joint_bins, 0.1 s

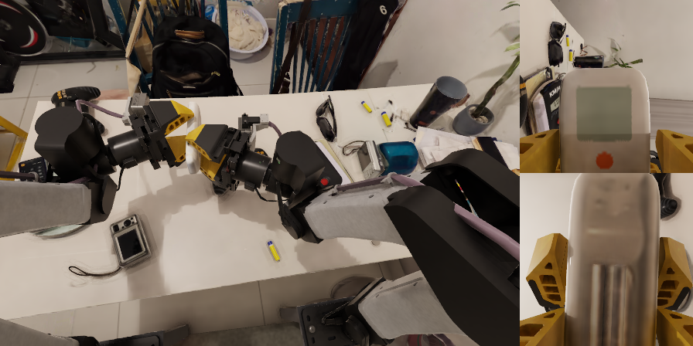R joints 26 96 26 68 -34 90, 317 33 182, 50 87 -2, -3 -1 -100, 54. L joints -6 104 37 64 63 -91, 363 43 181, 36 -93 -3, 7 0 100, 62. Camera 56 -7 578, 44 -14 -88, -15 -98 8

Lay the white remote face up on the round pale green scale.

128 128 128 128 128 128 128 128 128 128 128 128 128 134
